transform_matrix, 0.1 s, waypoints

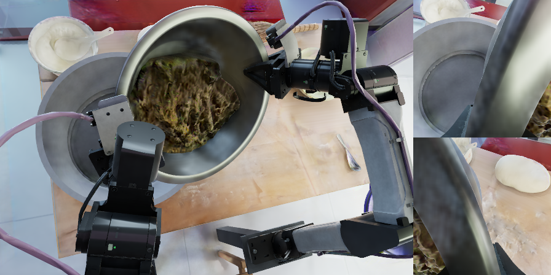R 414 -122 317, 46 55 -69, 54 -79 -28, 18. L 313 155 323, 70 -7 -71, 12 -97 21, 18. Camera 177 174 860, 18 -29 -94, -20 -95 25
right matrix: 0.703 0.541 0.463 0.414 0.247 -0.795 0.554 -0.122 0.667 -0.275 -0.692 0.317; gripper: 0.018
left matrix: 0.706 0.117 0.699 0.313 0.231 -0.970 -0.071 0.155 0.670 0.212 -0.712 0.323; gripper: 0.018

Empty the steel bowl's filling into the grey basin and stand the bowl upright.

right matrix: 0.596 0.580 0.555 0.457 0.224 -0.784 0.579 -0.081 0.771 -0.220 -0.597 0.336; gripper: 0.000
left matrix: 0.594 0.087 0.800 0.341 0.211 -0.976 -0.051 0.184 0.776 0.199 -0.598 0.340; gripper: 0.000
